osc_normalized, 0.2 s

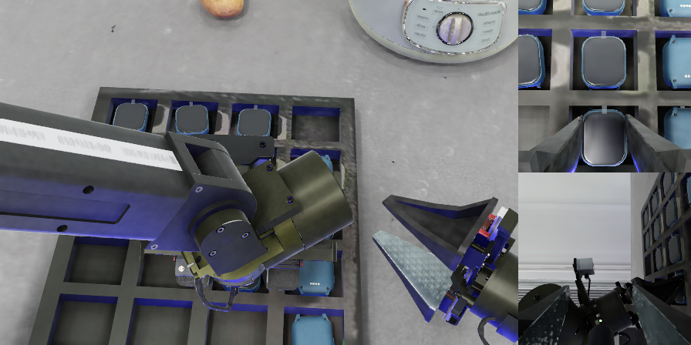R 276 -89 155, 44 90 0, 0 0 -100, 52. L 281 41 43, 42 6 -90, 14 -99 0, 37. Camera -34 -38 625, 58 11 -80, 19 -98 0

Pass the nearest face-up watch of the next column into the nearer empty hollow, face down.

[0.000, 0.000, 0.000, 0.000, 0.000, 0.000, -0.19, -0.001, 0.001, 0.064, -0.002, 0.008, 0.008, 0.37]
